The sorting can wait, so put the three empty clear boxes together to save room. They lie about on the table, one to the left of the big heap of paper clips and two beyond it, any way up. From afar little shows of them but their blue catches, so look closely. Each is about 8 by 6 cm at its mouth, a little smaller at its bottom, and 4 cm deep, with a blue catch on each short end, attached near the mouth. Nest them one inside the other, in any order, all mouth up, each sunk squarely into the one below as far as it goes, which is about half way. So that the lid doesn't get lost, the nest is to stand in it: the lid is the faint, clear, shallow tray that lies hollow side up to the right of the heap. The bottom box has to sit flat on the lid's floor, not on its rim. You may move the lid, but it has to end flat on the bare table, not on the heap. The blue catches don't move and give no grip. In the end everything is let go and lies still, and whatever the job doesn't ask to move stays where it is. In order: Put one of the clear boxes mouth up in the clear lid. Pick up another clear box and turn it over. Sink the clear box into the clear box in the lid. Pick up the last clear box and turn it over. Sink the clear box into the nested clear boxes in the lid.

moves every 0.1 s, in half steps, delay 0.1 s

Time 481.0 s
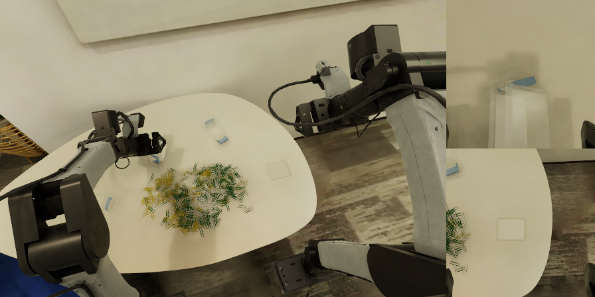C557 R556606329487589543597502525098 L438662352530575560594467494098

L563490509504500476500
L578476504505500487500
L590464498504500491500
L583444498504498495500
L562430502507494499500
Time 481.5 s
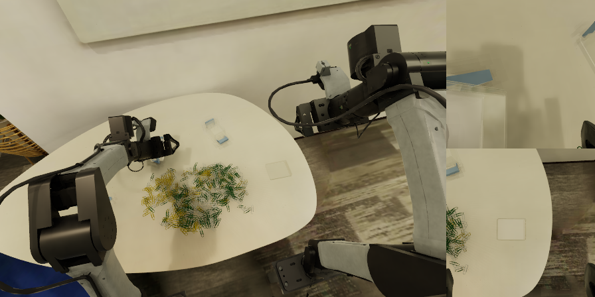C557 R556606329487589543597502525098 L451666352541572557589455494098

L560436501508492501500
L564454496504490500500
L551460493502492501500
L532456496502492501500
L489460489505490515500
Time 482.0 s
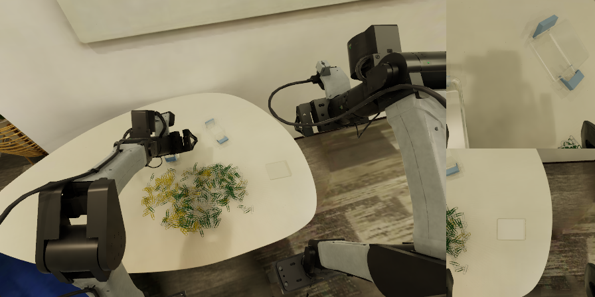C557 R556606329487589543597502525098 L467659352542570557589454491098

L463468480506490526500
L446480469505492539500
L438492461505494545500
L450498468502496538500
L451498471502498536500
